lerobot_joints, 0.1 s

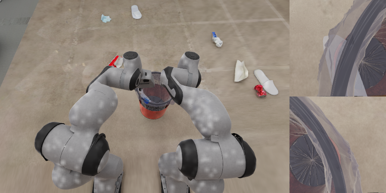R joints 2 -21 -3 -141 7 119 41, 422 -196 349, -1 13 -99, 0 -99 -13, 47. L joints -11 -16 -11 -137 -10 122 29, 421 24 348, 0 -10 -100, 0 -100 10, 9. Camera -140 -13 1188, 52 0 -85, 1 -100 1
{"right_j1.pos": 2.4, "right_j2.pos": -21.1, "right_j3.pos": -2.9, "right_j4.pos": -141.3, "right_j5.pos": 6.9, "right_j6.pos": 119.4, "right_j7.pos": 41.4, "right_grip.pos": 60, "left_j1.pos": -10.6, "left_j2.pos": -15.8, "left_j3.pos": -10.9, "left_j4.pos": -136.6, "left_j5.pos": -9.7, "left_j6.pos": 122.4, "left_j7.pos": 29.1, "left_grip.pos": 12}

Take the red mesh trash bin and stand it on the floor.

{"right_j1.pos": 2.6, "right_j2.pos": -20.5, "right_j3.pos": -2.9, "right_j4.pos": -142.0, "right_j5.pos": 7.1, "right_j6.pos": 121.3, "right_j7.pos": 41.1, "right_grip.pos": 58, "left_j1.pos": -10.6, "left_j2.pos": -15.9, "left_j3.pos": -10.9, "left_j4.pos": -136.7, "left_j5.pos": -9.7, "left_j6.pos": 122.4, "left_j7.pos": 29.1, "left_grip.pos": 0}
